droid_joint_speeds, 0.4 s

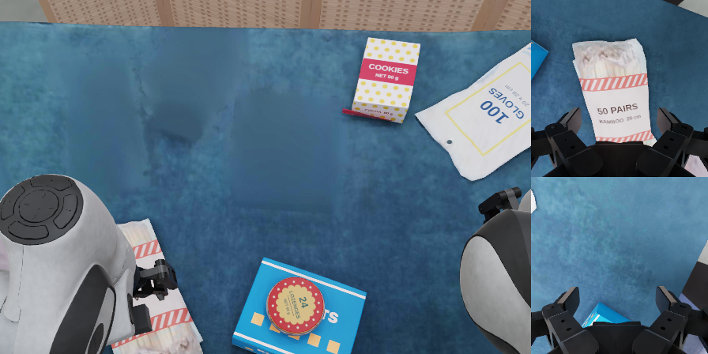R joints -1 -23 1 -157 0 133 24, 371 -254 213, -1 0 -100, -94 -34 1, 85. L joints -4 -13 -3 -168 -1 155 111, 334 213 110, 0 0 -100, -31 95 0, 85. Camera 164 16 870, 43 3 -90, 6 -100 0

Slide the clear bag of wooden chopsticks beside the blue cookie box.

[0.00, 0.00, 0.00, 0.00, 0.00, 0.00, 0.00, 0.00, 0.00, -0.30, 0.01, 0.04, 0.00, -0.34, 0.01, 0.00]
